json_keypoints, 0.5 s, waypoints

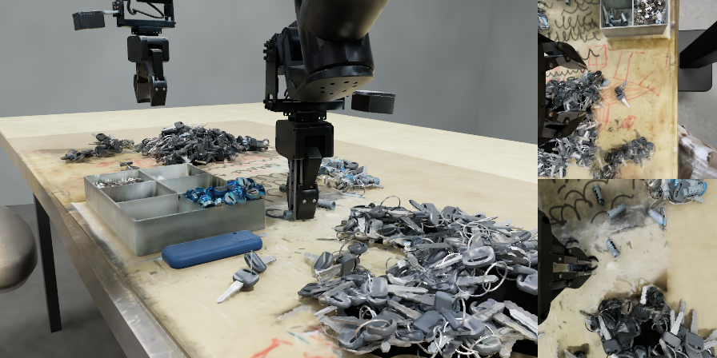R 404 -121 18, -1 0 -100, -27 -96 0, 12. L 341 282 136, 0 -1 -100, 1 100 -1, 68. Camera 6 -637 226, 54 81 -25, 83 -55 1
{"right": {"points": [404.2, -121.4, 137.7, 407.8, -105.5, 17.7, 399.3, -136.2, 17.6]}, "left": {"points": [340.4, 283.1, 255.7, 340.8, 326.2, 135.3, 340.4, 237.7, 136.1]}}

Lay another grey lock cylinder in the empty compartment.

{"right": {"points": [388.9, -88.5, 192.3, 390.3, -95.1, 72.1, 386.6, -114.6, 74.8]}, "left": {"points": [340.4, 283.0, 255.6, 340.8, 326.8, 135.2, 340.4, 237.1, 136.0]}}
